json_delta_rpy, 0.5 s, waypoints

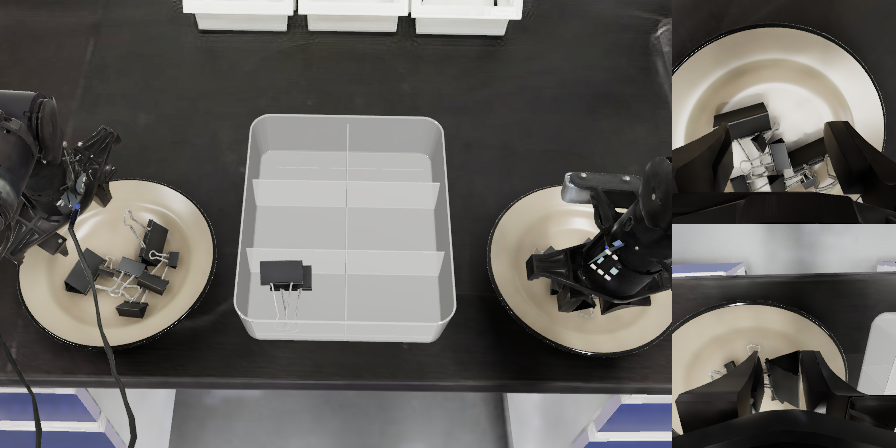R 385 -242 108, 8 12 -99, 0 99 12, 26. L 472 309 106, 20 3 -98, 85 -50 16, 58. Camera 3 18 853, 53 1 -84, 2 -100 1

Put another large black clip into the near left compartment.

{"right": {"position": {"x": 0.2, "y": -0.9, "z": 0.1}, "rotation": {"roll": 0.0, "pitch": 0.0, "yaw": -0.1}, "grip": 0.16}, "left": {"position": {"x": -1.1, "y": -5.2, "z": 0.3}, "rotation": {"roll": -1.9, "pitch": 0.6, "yaw": 0.6}, "grip": 0.64}}
